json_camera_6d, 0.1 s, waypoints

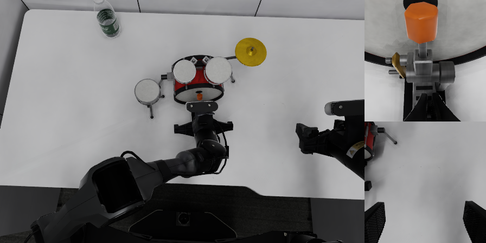R 290 13 609, -7 -33 94, 99 -9 5, 76. L 57 -14 871, -4 -43 90, 100 -6 1, 3. Camera 864, 0 -27 -96
{"right": {"position": [0.290, 0.013, 0.609], "rotation": [-0.069, -0.939, -0.336, 0.995, -0.090, 0.047], "gripper": 0.076}, "left": {"position": [0.057, -0.014, 0.871], "rotation": [-0.050, -0.900, -0.434, 0.998, -0.061, 0.012], "gripper": 0.003}}

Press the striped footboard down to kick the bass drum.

{"right": {"position": [0.291, 0.013, 0.608], "rotation": [-0.071, -0.939, -0.335, 0.995, -0.092, 0.046], "gripper": 0.075}, "left": {"position": [0.054, -0.012, 0.874], "rotation": [-0.054, -0.908, -0.416, 0.997, -0.071, 0.024], "gripper": 0.003}}
